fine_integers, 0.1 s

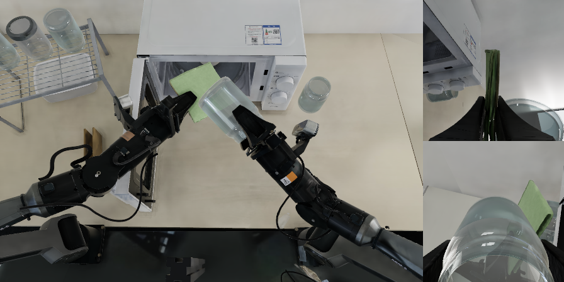R 205 -88 367, 69 67 27, 30 7 -95, 75. L 250 9 357, 75 -64 -15, -5 -28 96, 8. Camera -47 -48 866, 38 2 -93, 1 -100 -2
20530,-8830,36686,-12734,4245,-8154,7499,24974,889,35683,17072,5431,8120,752

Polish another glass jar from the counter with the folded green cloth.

20929,-8746,36593,-14243,364,-13354,3379,24973,865,35714,17052,5432,8110,0
